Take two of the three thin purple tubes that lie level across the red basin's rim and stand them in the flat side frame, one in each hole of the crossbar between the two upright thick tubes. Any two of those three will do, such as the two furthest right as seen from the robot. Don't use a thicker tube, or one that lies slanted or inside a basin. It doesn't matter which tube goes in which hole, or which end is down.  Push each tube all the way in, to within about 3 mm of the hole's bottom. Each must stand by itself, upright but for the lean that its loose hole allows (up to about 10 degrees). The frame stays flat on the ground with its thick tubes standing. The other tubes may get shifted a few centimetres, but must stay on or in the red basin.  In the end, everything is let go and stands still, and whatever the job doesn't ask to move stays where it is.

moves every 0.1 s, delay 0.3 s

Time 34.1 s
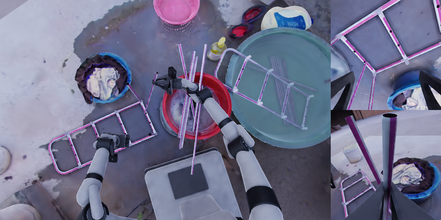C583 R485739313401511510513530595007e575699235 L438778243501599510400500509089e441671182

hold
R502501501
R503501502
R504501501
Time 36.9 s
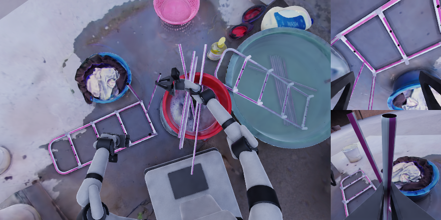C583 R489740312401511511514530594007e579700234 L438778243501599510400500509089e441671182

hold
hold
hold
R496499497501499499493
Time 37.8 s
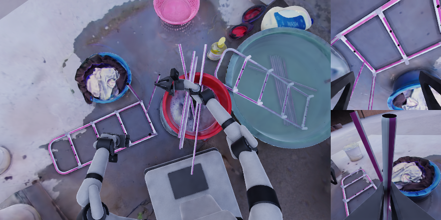C583 R486739309401513507510527596008e579700234 L438778243501599510400500509089e441671182

R469496470509492493493
R470498470509492492493
R472499473508493493493
R475500475507494493493
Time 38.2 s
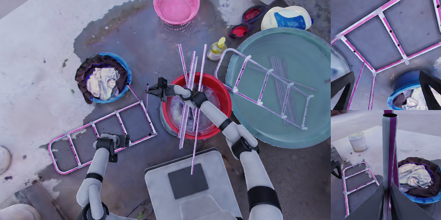C583 R474737297402521498501513599008e579698235 L438778243501599510400500509089e441671182

R480500481506496495493
R484501484505496496493
R490501490503498497493
R494501494502499498493
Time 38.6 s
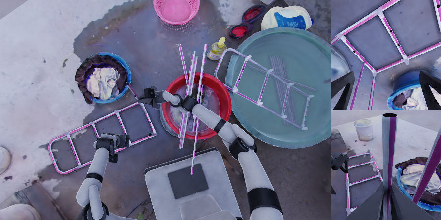C583 R463737287405530491492504600008e576696235 L438778243501599510400500509089e441671182

R497501497
R498501499
hold
hold
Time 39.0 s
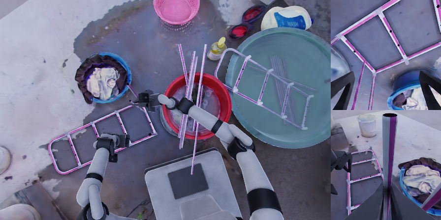C583 R461737285406532490490502599008e574696235 L438778243501599510400500509089e441671182

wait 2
R500501500
R500503500
R500504500
R501505500
R502506501
R502507501
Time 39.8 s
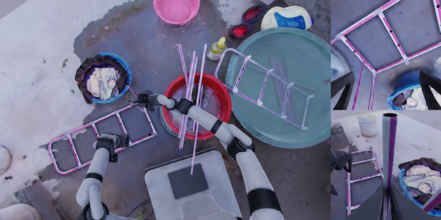C583 R460737284406532490489501599008e574695235 L438778243501599510400500509089e441671182

R500500500
R500500500
hold
hold
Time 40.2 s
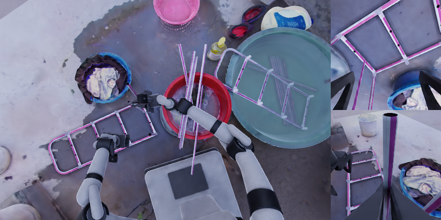C583 R459737284406532490489501599008e573696235 L438778243501599510400500509089e441671182

hold
R501501500500500500514
R500500500500500501511
R500500500500500501509
hold
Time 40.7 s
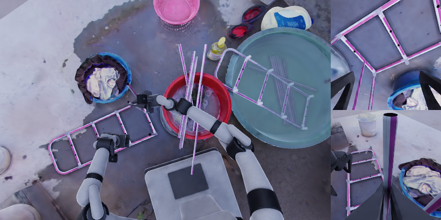C583 R459737284406532490489501599009e573696235 L438778243501599510400500509089e441671182

hold
hold
R514498501
R528497502500499500500
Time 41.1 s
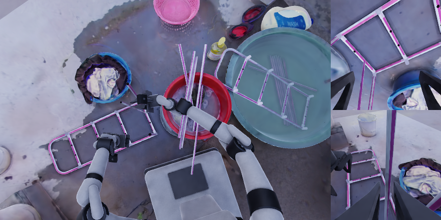C583 R459737284406532490490501599017e574696235 L438778243501599510400500509089e441671182

R543498501505497496500
R549499496509495492500
R545494491513492490500
R541492490516491489500
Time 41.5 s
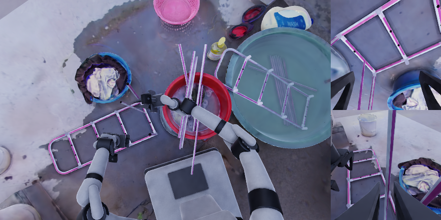C583 R469737284407534490488498599017e582693235 L438778243501599510400500509089e441671182

R539494487517490487500
R539495486517490487500
R539495488518490487500
R539494488518490487500
